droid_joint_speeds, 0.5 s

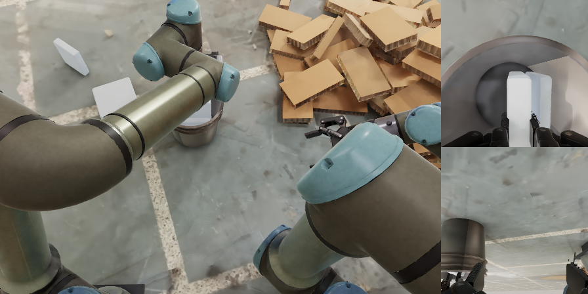R joints 43 -86 121 -77 -55 -153, 380 -247 202, 0 84 -54, -100 0 0, 87. L joints 59 -66 94 -113 -92 240, 574 59 155, -10 1 -100, -100 0 10, 22. Camera -4 -18 1017, 44 0 -90, -1 -100 0

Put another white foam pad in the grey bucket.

[0.00, 0.00, 0.00, 0.00, 0.00, 0.00, 0.00, -0.01, 0.00, 0.08, -0.08, 0.00, -0.01, 1.00]
